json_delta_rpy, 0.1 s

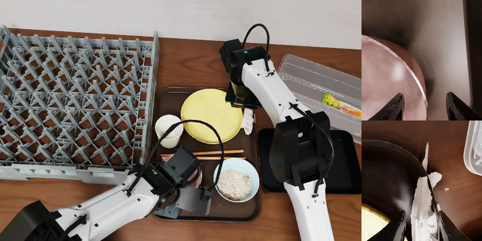R 492 -124 38, 11 -28 -95, -25 -94 24, 28. L 205 73 48, 17 -16 -97, -97 14 -19, 36. Camera 15 54 846, 46 2 -89, 7 -100 1

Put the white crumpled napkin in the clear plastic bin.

{"right": {"position": {"x": -0.3, "y": -0.3, "z": -1.9}, "grip": 0.29}, "left": {"grip": 0.39}}
